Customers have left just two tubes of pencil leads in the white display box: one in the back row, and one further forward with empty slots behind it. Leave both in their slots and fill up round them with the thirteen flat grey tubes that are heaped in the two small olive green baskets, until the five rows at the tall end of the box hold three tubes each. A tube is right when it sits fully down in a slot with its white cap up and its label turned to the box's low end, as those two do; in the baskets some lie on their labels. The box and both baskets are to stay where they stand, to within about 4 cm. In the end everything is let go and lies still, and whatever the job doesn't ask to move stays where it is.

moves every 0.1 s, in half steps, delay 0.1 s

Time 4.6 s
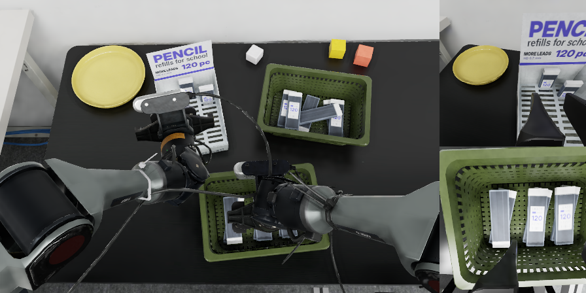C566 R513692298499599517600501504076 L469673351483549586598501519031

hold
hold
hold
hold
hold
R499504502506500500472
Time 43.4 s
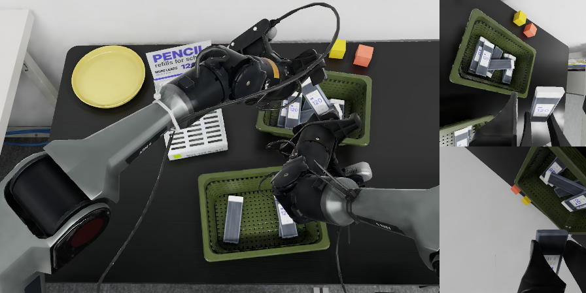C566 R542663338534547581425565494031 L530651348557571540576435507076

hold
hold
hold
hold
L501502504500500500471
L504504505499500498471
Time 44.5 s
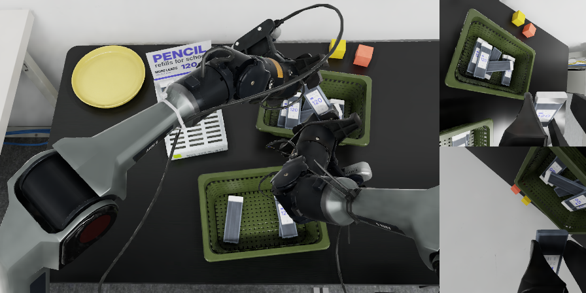C566 R542663338534547581424565494031 L532653349558571540576435506047

L499500504
L499500504497496497476
L499500504497496497476
L499500504498496499488
L499500502498496499492
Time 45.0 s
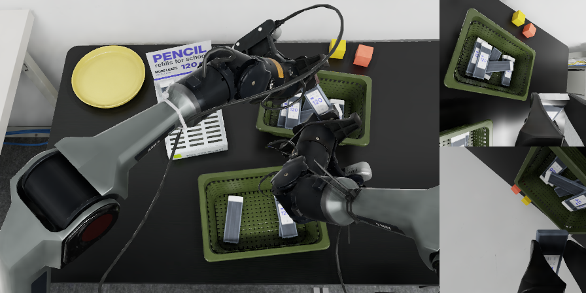C566 R542663338535547581424565494031 L532653349558571540576435506032

L499500502498498499492
L499500502498498499492
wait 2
R500500500500500500516
R500500500500500500516
R500500500500500500510
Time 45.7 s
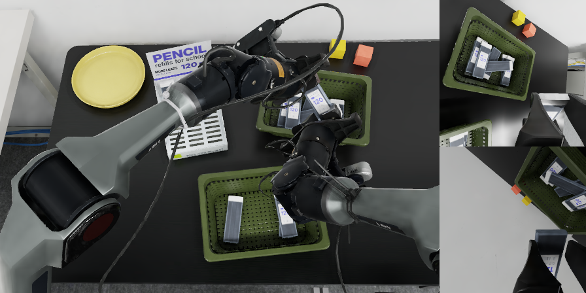C566 R542663338535547581424565494036 L533653350558571540575435507032

hold
hold
hold
R495496491 L498500499
R493492483 L496500499502502501490
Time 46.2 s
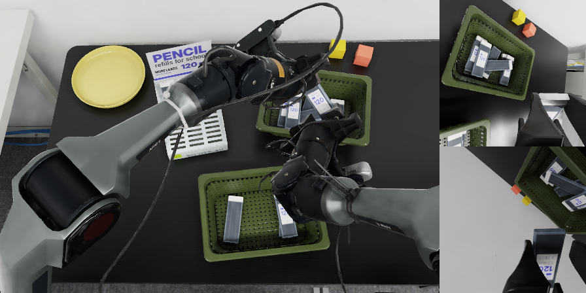C566 R542663338535547581424565494046 L533654350558571540575434508032

R485502454488502510500 L482502501507502496490
R480514431476502517500 L467504501514502492490
R473550406454504534500 L438502509526496490490
R465584393439504549500 L418496517539490491490
R456612384428506560529 L393496525552478502490
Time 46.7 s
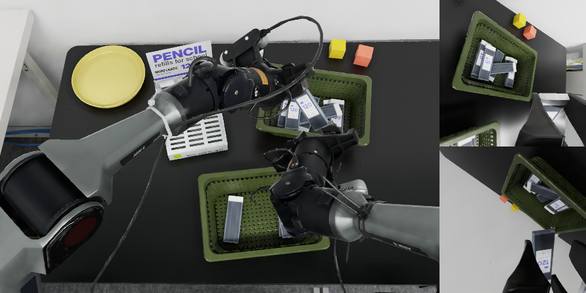C566 R537665327529562573416553488046 L526656349560566545573432502031

R451624379426508567529 L382496530560472512490
R465586416449506546515 L412492525545476512490
R466574426458510543500 L397496525544468531490
R464572425461516545500 L376502525546458545490
R469562436467516539500 L353512524545450568490
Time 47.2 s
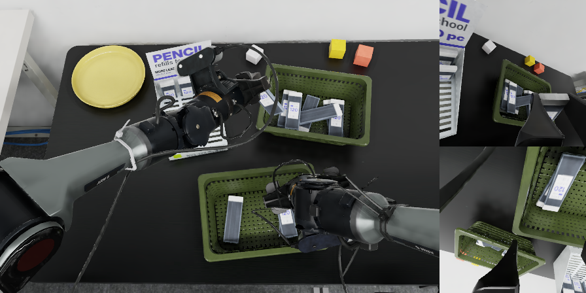C566 R530682309507590544403517481074 L508657353549552570578438492031

R476546453477512528500 L353516517537448579490
R489528476487506514500 L371522516522454577490
R499518488491502507500 L388534516510458570490
R502514493 L424546526502470549490
R502512493 L455548538501482531490
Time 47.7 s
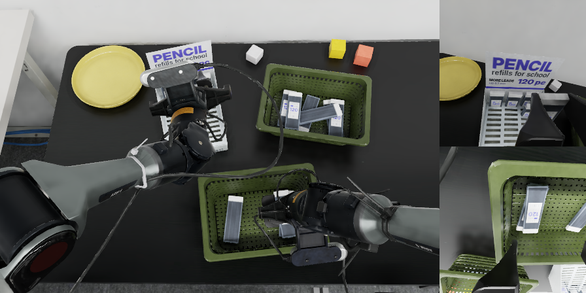C566 R526689301493595530401497488074 L478661359494544590598486513031

R502512493 L479544543502492514490
R502512493 L486540546502496506490
R503510495 L492532544
R503506497 L497528540
L499524532
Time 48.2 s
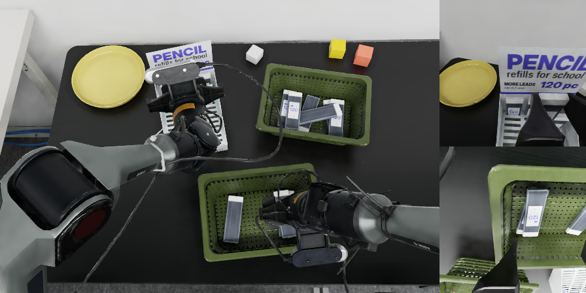C566 R526690300493595529401496488074 L473670367484543589598497519031

L501520525
L503514518
L505508511
L506504507
L506504505
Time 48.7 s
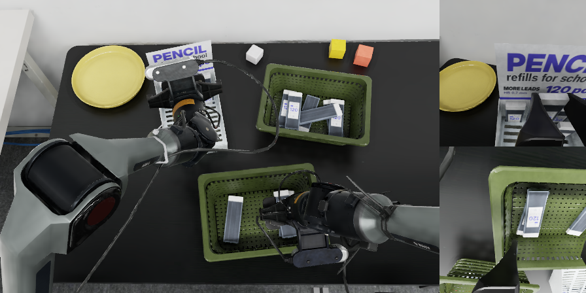C566 R526690300492596529401496488074 L473673370484543589598497520031

L505502503
L504502501
hold
hold
hold
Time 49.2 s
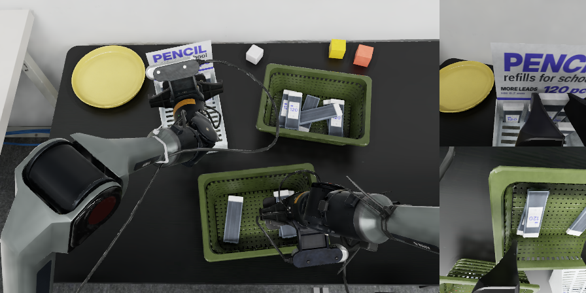C566 R526690300492596529401496488074 L473673371485542589598496518031

hold
R500512506499500496473 L498502501
R497524511498500492473 L496502501501500498490
R495546520498502492486 L494504502500500494490
R490560530498502494500 L490508503499500490490
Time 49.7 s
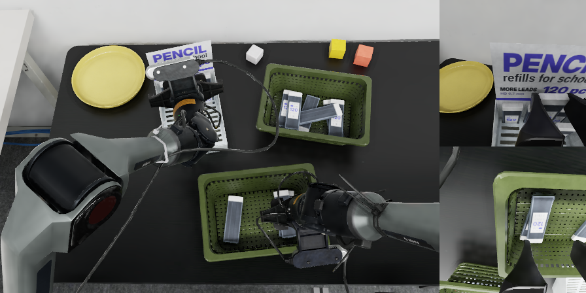C566 R527694300496596526401499488048 L474673371486542590598495518031

R488558524 L488512501499500488490
R486552517501500502500 L485512500499500488490
R486536510 L487508499499500490490
R488526508 L489506499499502490490
R491518505 L494502500500500494490
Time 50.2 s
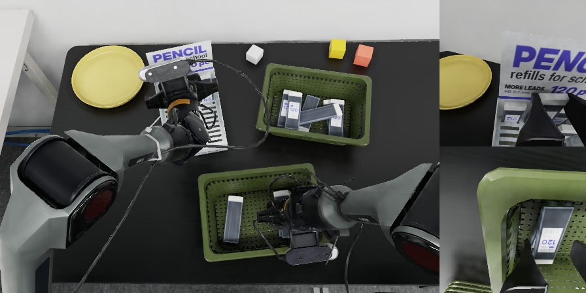C566 R527705302499597524401502488048 L472675372489544589598488518031

R493516504
R494516502 L502494499501500496490
R494516502 L504496499
R496510499 L508496500
R496508499 L511494501
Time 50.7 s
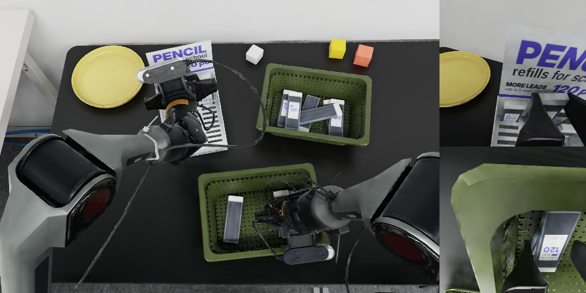C566 R526709303498597525401501489048 L472676372491544589597484518031

R498504499 L513494502
R497502497 L513496502
R497500497 L512500499
L510502497
L507500496
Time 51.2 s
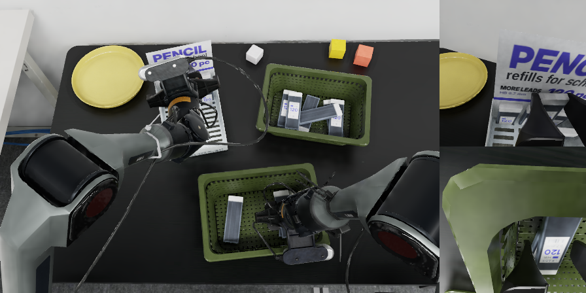C566 R526710303498597525401501489048 L473675373491544590597483518031

L505500496
L505500496
L505500496
L503500497
hold
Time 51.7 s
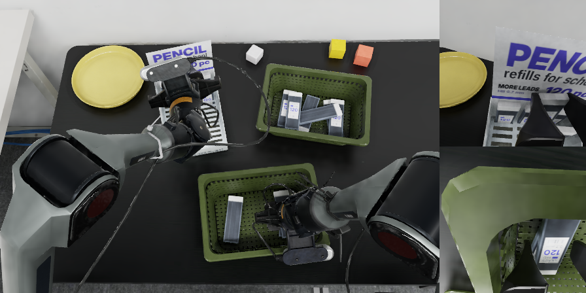C566 R526710303498597526401501489048 L474676373491544589597483518031

hold
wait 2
L502498501
L504498501501500504490
L511498501500500508490
L515496502500500515490
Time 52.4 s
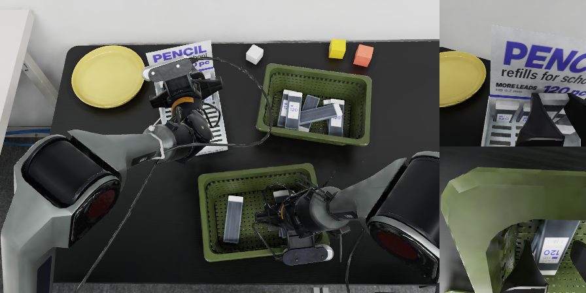C566 R526710303498597526401501489048 L475676373491544589597484518031

L517496501499498517490
L517496501499498519490
L517496501499498519490
L517496501499498519490
L519496501499500519490
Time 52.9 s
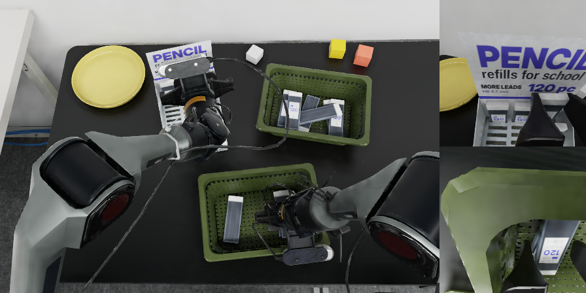C566 R526710303498597526401501489048 L479675373486544589598495518031

L518496499499500519490
L516496499499498517490
L515498500499498513490
L511498501500498508490
L509500502
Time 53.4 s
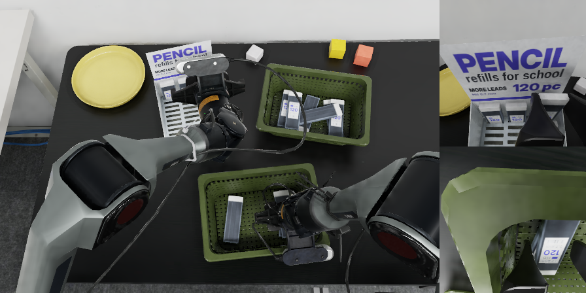C566 R526710303498597526401501489048 L484675373481543588598507517031

L505498503
L502498501
hold
hold
hold
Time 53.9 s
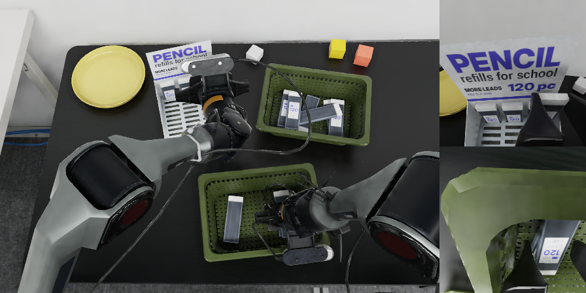C566 R526710303498597526401501489048 L485675373481543588598508518031

hold
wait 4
L500502500
L500506500499500502490
L502510499
L502512499
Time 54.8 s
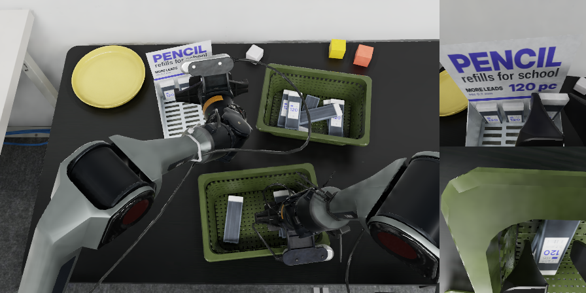C566 R526710303498597526401501489048 L485676373480542588598508518031

L502512499499500502490
L500510500
L501506502
L501506502
L503506503
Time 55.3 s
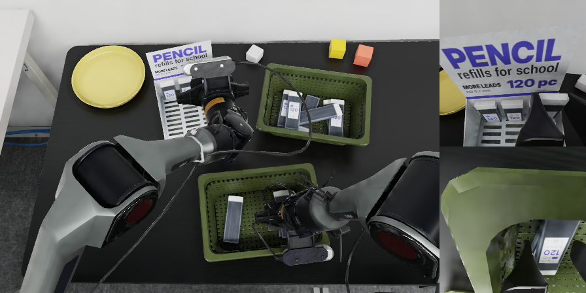C566 R526710303498597526401501489048 L485677373479542588598510518031

L505506503
L505502503
L505502503
hold
hold
